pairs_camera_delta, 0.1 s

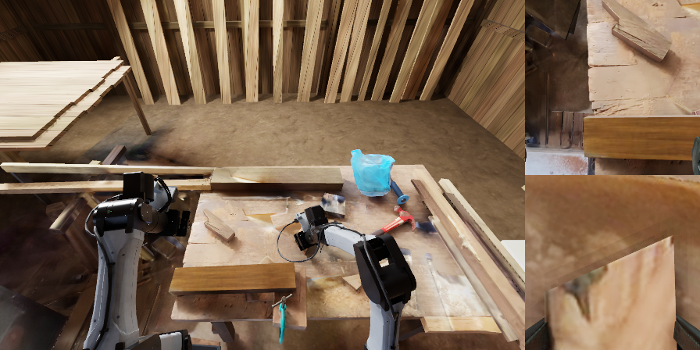R 175 268 974, -18 34 92, 90 -33 30, 66. L -268 144 676, 2 28 96, 100 3 -3, 98. Camera 899, -1 -71 -71

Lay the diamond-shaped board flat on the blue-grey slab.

R: position x=+0 y=-2 z=-2 grip=-7
